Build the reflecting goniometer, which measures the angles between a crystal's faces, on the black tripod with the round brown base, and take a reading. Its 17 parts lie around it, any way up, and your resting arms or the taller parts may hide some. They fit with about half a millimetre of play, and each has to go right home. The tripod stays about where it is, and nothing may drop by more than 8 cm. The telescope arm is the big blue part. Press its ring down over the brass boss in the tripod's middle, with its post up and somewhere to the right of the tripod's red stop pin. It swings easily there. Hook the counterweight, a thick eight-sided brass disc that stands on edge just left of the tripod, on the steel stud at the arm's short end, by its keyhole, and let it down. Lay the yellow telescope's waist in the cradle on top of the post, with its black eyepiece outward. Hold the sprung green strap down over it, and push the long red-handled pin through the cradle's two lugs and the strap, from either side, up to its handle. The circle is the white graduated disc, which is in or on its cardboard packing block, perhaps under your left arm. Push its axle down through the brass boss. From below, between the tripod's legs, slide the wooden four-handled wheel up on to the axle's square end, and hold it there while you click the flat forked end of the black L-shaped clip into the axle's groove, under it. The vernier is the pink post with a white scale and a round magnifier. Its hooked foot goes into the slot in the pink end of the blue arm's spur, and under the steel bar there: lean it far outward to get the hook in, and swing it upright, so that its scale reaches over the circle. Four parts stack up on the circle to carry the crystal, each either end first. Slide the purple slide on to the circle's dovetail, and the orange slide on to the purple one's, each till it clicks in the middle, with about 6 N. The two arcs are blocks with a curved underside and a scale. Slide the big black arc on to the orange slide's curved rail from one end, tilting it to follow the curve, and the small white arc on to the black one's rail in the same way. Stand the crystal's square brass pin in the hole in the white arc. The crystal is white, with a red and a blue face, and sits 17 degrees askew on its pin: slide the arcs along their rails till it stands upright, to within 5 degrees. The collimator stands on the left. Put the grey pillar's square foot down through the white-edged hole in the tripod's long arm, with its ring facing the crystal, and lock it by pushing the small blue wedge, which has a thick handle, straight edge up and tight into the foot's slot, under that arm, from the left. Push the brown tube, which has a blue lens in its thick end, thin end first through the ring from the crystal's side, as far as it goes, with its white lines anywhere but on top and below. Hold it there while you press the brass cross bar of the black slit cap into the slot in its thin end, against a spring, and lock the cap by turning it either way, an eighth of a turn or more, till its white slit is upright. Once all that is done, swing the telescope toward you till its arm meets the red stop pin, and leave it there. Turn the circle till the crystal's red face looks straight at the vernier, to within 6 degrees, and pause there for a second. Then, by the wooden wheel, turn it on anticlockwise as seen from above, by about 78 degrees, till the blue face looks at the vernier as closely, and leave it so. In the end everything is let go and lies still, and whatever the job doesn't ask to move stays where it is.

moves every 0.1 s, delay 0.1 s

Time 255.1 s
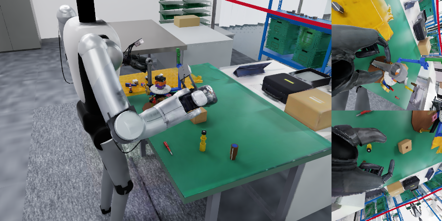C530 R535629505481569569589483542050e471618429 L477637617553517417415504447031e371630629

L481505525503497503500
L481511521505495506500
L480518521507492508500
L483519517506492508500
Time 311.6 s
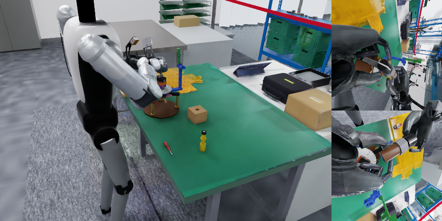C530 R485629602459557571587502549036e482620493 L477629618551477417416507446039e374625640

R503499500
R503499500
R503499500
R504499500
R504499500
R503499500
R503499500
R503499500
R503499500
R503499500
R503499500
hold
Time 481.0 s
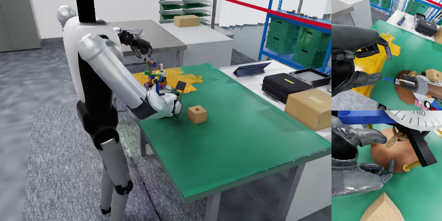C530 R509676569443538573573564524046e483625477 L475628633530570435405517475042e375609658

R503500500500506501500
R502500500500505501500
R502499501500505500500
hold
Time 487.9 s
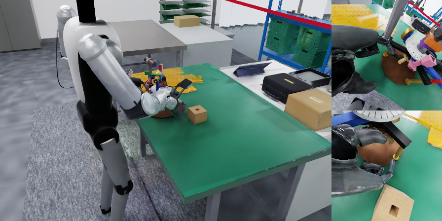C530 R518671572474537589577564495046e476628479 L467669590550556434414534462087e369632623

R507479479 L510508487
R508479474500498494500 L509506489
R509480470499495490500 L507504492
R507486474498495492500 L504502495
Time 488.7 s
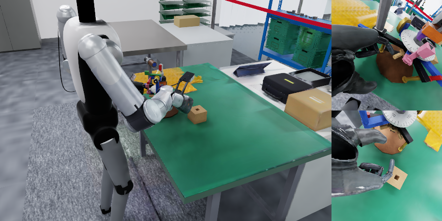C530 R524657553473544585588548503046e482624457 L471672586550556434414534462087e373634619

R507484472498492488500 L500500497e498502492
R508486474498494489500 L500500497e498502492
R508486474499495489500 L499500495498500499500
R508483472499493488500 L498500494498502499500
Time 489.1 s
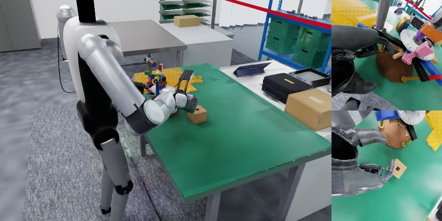C530 R526651544472550582593534511046e484620446 L471672585551556434414534463087e372634617

R508487474498494490500 L498500494
R508486474498494490500 L498500494498502500500
R508483472499493488500 L498500493498503499500
R509485475499495489500 L499500493498502499500
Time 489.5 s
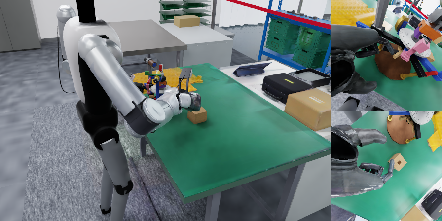C530 R528645533472556578596520519046e485613436 L470672583550554432413535464087e372635617

R508486474498495490500 L500500493498502500500
R507483471498493488500 L500499492497503500500
R508486474498495490500 L500499494498502500500
R507486475499494490500 L500499494498502499500
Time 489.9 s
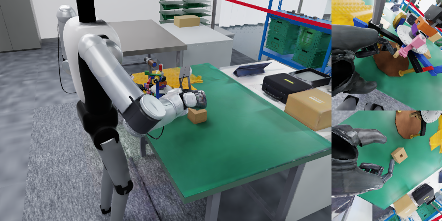C530 R531639523475562575596505527046e485606428 L469672581548552429412534466087e373635616

R506485474499493489500 L500499493498502499500
R508486474498495490500 L501500493498502500500
R506489479498496492500 L501500494498502500500
R505491484499496493500 L501499495
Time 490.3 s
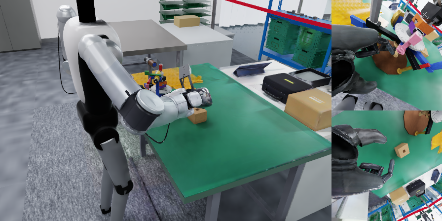C530 R533633513478566572593493535046e485599421 L469672579546550427412535468087e374635616

R504492487499497494500 L501499495498501500500
R504494489499498496500 L501499496
R503494491500498496500 L501499497
R503496493500498497500 L501499497499501500500
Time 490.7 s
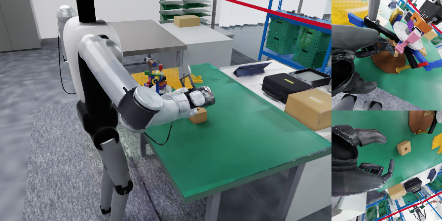C530 R534630508480569570591486540046e484595418 L470672578545549426411534469087e374635615

R503497494500499498500 L501499497
R502497495500499498500 L501500497
R502497495 L500500497
R502498496500500498500 L500499498
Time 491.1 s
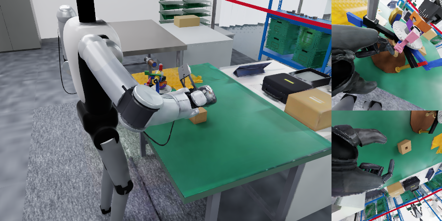C530 R535629506481569570589483541046e484593417 L470672577545549425411534469087e375635615

R501499497 L501499497499502500500
L501499495498502500500
L501499496
L501499497
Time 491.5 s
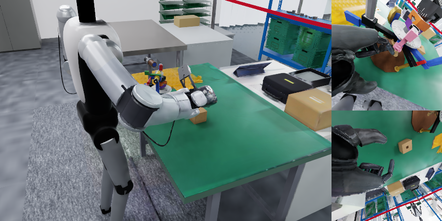C530 R535629505482570569589482541046e484593417 L470672577544548424411534470087e375635615

hold
hold
hold
hold
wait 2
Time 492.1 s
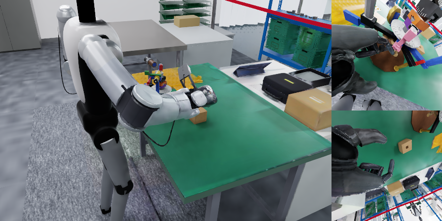C530 R535629505482569570589482541046e484593417 L470672576544548424411534470087e375635615

hold
hold
L500500499
L500500499500501500500
L500500499
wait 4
L499501501
L498501503
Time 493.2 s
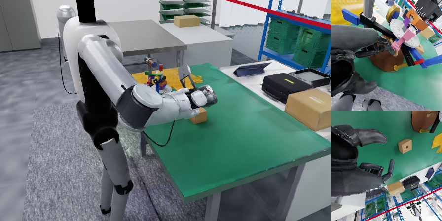C530 R535629505482569570589482541046e484593417 L470672576543548423410534471087e375635615

L493499505
L489497506
L483495507
L479493509
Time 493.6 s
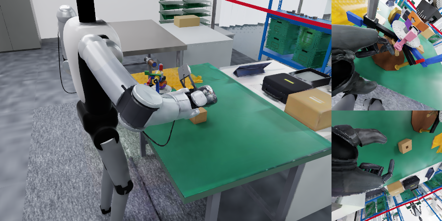C530 R535629505482569570589482541046e484593417 L467671577543548423410534471087e372634617

L477488516499500500500
L478483522498501500500
L485477532497502500500
L492472537496503500500
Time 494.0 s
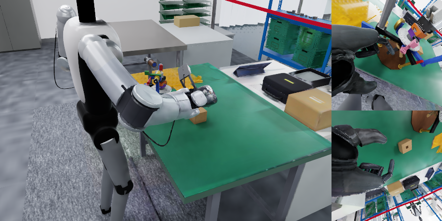C530 R535629505482569570589482541046e484593417 L458664585541545420410532472087e364630625

L496469541496503499500
L497468541496504499500
L497468541497504500500
L497468541497503500500
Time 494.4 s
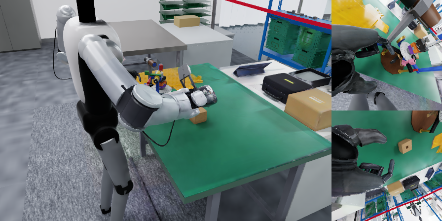C530 R535629505482569570589482541046e484593417 L457653599537539416408530474087e360624636

L497468540496503499500
L497469540496504499500
L499481525
L501494510
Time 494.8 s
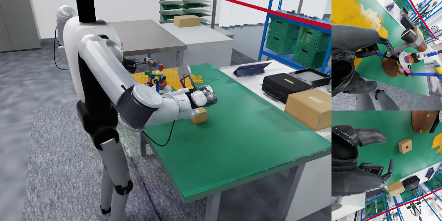C530 R535629505482569570589482541046e484593417 L455641613532534412407529477087e359617646

hold
hold
hold
hold
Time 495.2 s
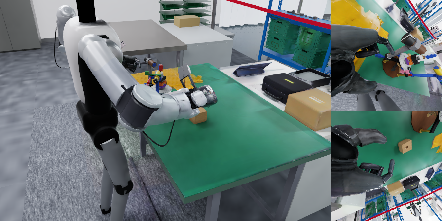C530 R535629505482569570589482541046e484593417 L455641615532534412407529477087e359616647

hold
hold
hold
hold
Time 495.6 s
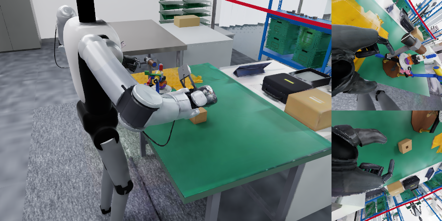C530 R535629505482569570589482541046e484593417 L455641615532534412407529477087e359616647

hold
hold
hold
hold
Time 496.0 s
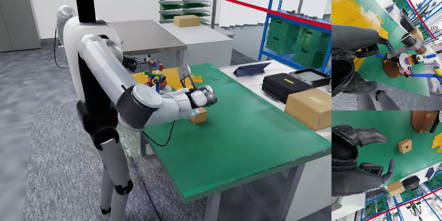C530 R535629505482569570589482541046e484593417 L455641615532534412407529477087e359616647

done
